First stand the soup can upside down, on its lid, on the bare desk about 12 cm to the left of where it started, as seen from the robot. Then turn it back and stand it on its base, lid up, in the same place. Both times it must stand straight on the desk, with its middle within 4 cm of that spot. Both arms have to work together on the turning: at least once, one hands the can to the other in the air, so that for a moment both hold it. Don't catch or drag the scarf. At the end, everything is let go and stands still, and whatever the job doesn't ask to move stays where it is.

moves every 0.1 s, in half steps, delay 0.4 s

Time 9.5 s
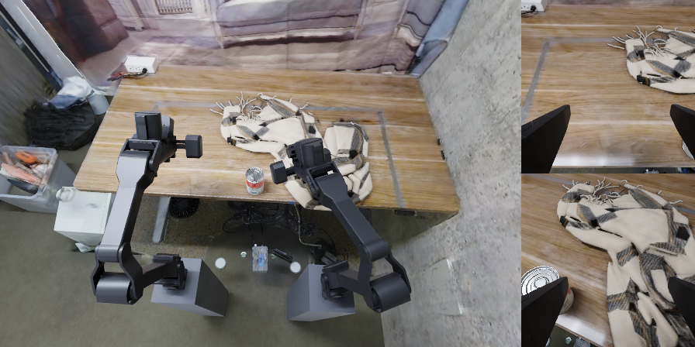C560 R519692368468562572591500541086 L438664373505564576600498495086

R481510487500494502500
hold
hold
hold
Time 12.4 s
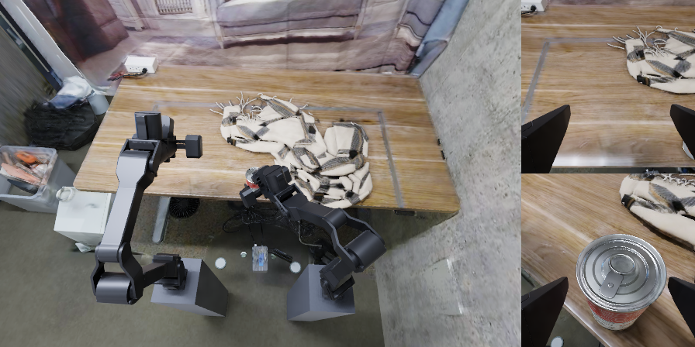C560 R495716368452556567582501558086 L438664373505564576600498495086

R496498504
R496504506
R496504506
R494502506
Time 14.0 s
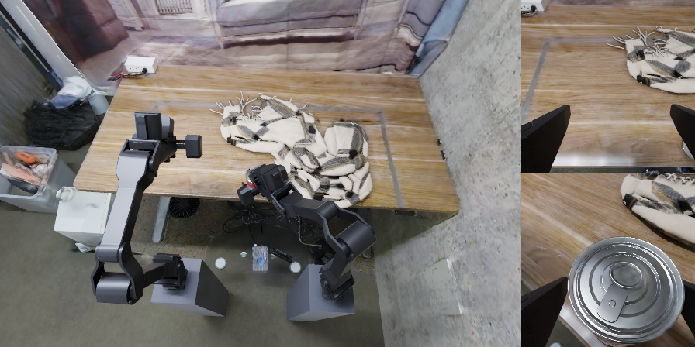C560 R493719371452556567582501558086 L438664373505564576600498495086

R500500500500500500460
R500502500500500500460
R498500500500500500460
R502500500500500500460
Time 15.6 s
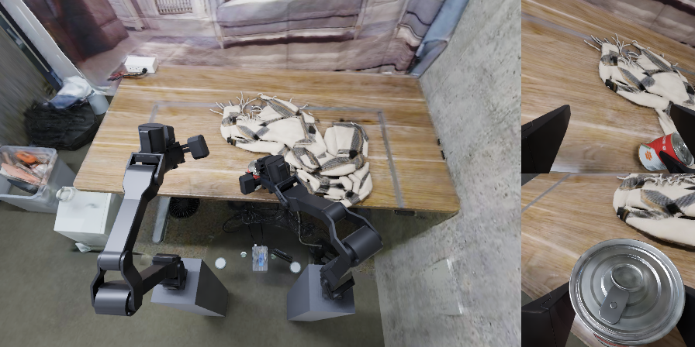C560 R494711374447553566584529545062 L447670372524555580591458503086

R503472520486514537490 L526516499498494462500
R503476520486514535490 L526516499498492464500
R503476520486516535490 L526516499498492464500
R505478518484516535490 L526518499496492462500
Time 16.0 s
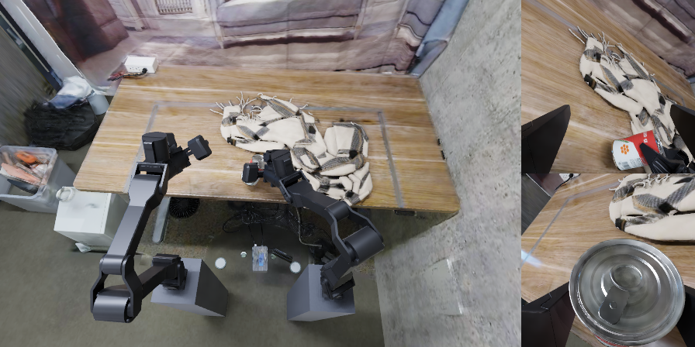C560 R495706377443547567579553530062 L451673372533548581576435507086

R505482516484514537490 L524514499496492462500
R503482516486514537490 L524516499494492462500
R503484514486514537490 L526516497494494462500
R502486510486512535490 L524518499494494464500
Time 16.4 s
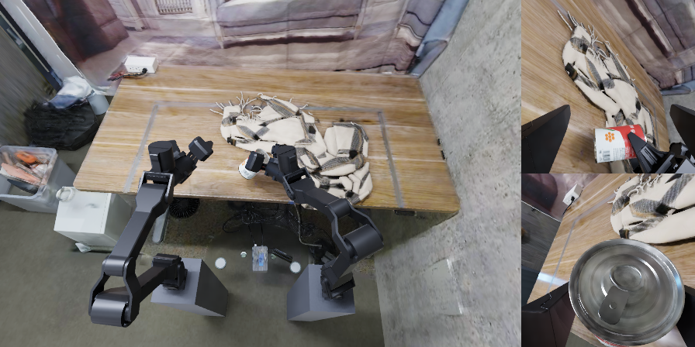C560 R496702381441541569567573514062 L456677372539539583557418512086

R500486508486512535490 L526518499494492464500
R502488510486514535490 L524518499494492462500
R502490508486514537490 L524518499494492462500
R502490508486512535490 L522518501492492464500
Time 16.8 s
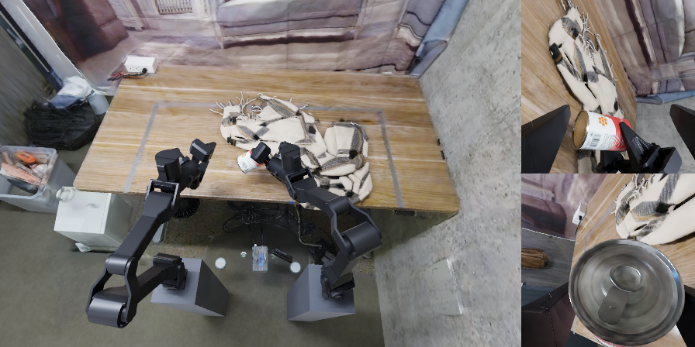C560 R496700384439533572547588499062 L461680371544531584533407517086

R500492506493508522490 L516508501495496478500
R498494504493508520490 L514508501497498486500
R502494506489510525490 L516510499499498488500
R500494504491506522490 L514512499498500490500
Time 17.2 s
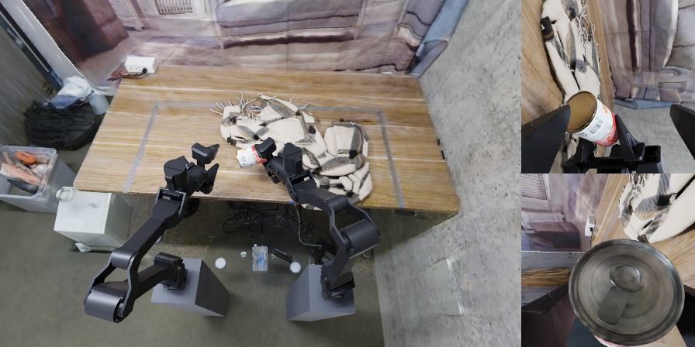C560 R496698385439526575524596486062 L466684371546523586507403522086

R500492504495504516490 L510510502
R502492504497504514490 L512510501500504500500
R500494504496504510490 L512508499
R500494504 L510508500
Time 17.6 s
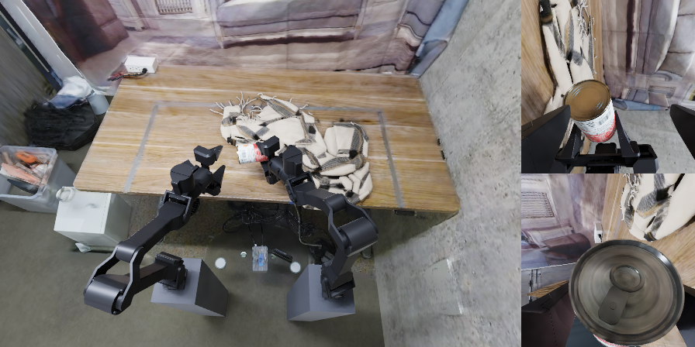C560 R496697386440522577508597478062 L468686371546520586498403523086

R500492504 L510508500500502500500
R500492504 L508510500
R498490504 L508508502
R500492506 L508506502500502500500
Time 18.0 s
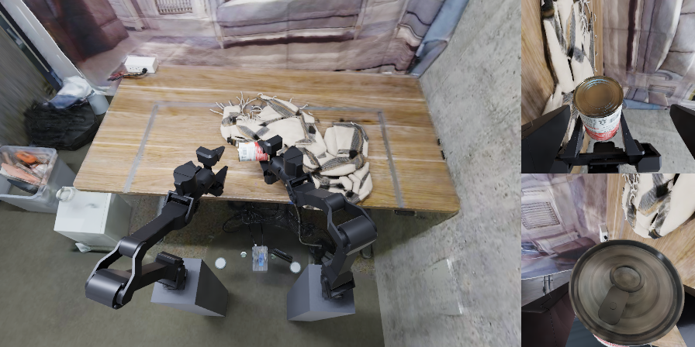C560 R497697387441521578502597476062 L470687371548520585499403524086

R498492504 L506504500
R500490504 L504504500
R500492504502502500490 L506504500500502500500
R500492504 L504506502
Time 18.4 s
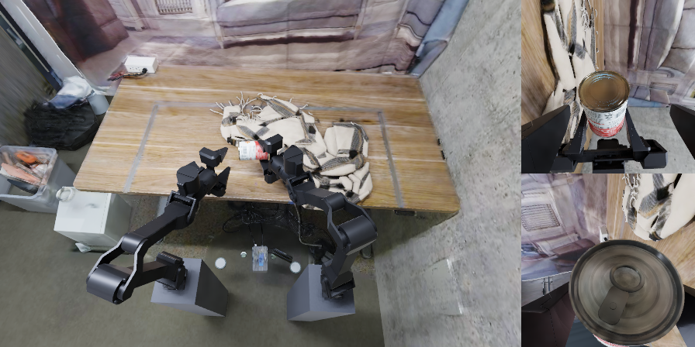C560 R497696388441520578501597476062 L472689372549520585499403523086

R498494502 L506504500
R500492502 L506506500500502500500
R500494502 L506506502
R498496500 L506506502
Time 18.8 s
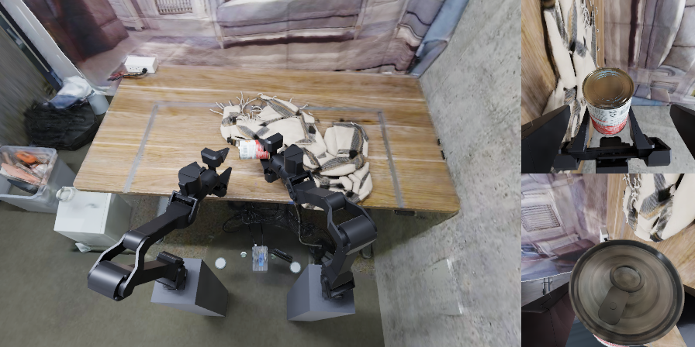C560 R497696389442521579502597476062 L473690372550520584499403524086

R498494500 L508506500498502500500
R500494500 L506506500
R500496500 L506506502
L506504502500502500500
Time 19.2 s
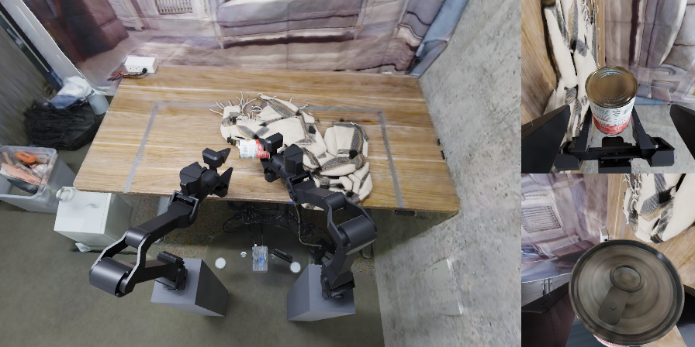C560 R497695389442521579502597476062 L474690372551520584499403523086

L508504502
L508502502
L504502500
L500500502
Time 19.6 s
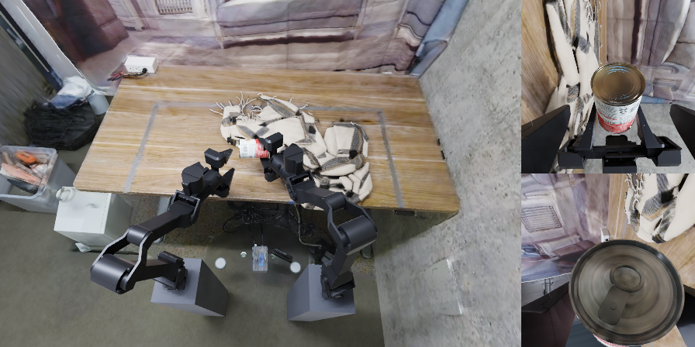C560 R497695389442520579501597476062 L475691372552521583500403524086

hold
hold
hold
hold
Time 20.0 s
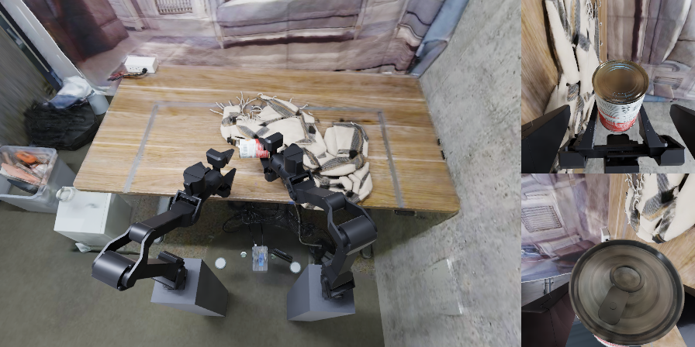C560 R497695389442520579501597477062 L476692372552520583500403524086

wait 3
R496500494 L504500504
R490500490 L510502510500502500500
R492500492 L506500510
R494498492 L506500510
R492500490 L508504510
R494500492 L506502506
R496498494 L506500506
R494498492500502502490 L504500508
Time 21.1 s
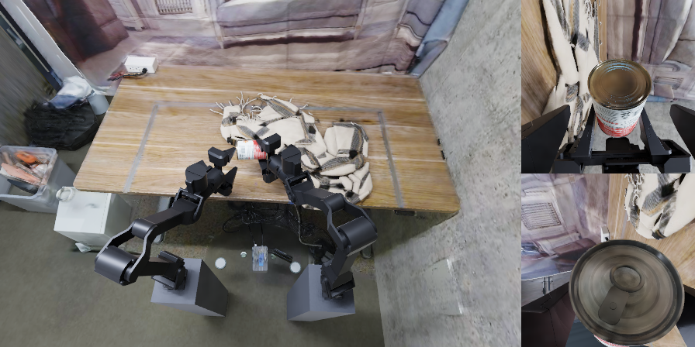C560 R495694387442520579502597477062 L478692374553520583500403524086

R496498494 L504500506
R496500494 L504500506
R498496496 L504502508
R498498496 L502502506
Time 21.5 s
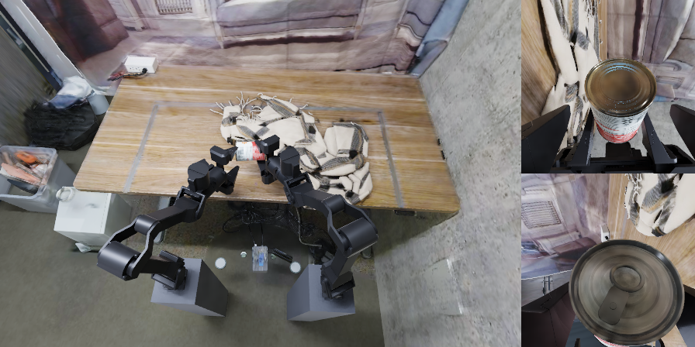C560 R494694386442520579502597477062 L479692376553520582500403524086

R496500496 L502502504
R496498496 L504500504
R496498494 L504500506
R494496492 L504502506
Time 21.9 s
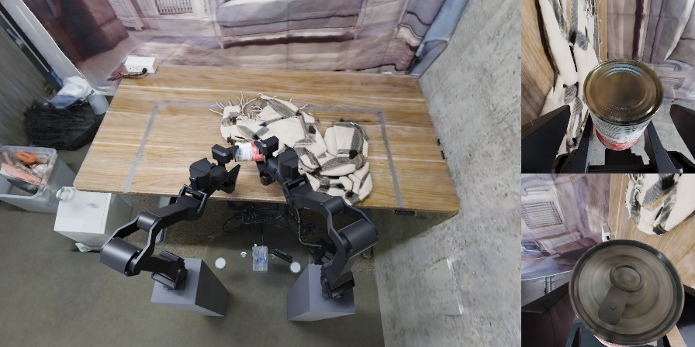C560 R493694385442519579501597477062 L480693377553520582500403524086

R496500494 L502502506
R496498494 L504502506
R496500494 L504500506
R496500494500498500490 L502500508
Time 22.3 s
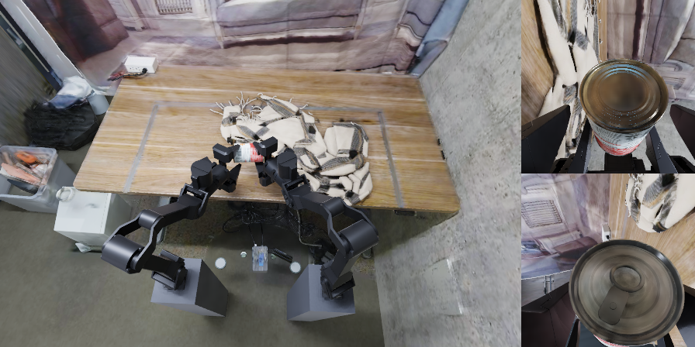C560 R492694384442519579501597477062 L481693378553520582500403524086

R496498494 L504500506
R496498492 L504504506
R498498496 L502502502
hold
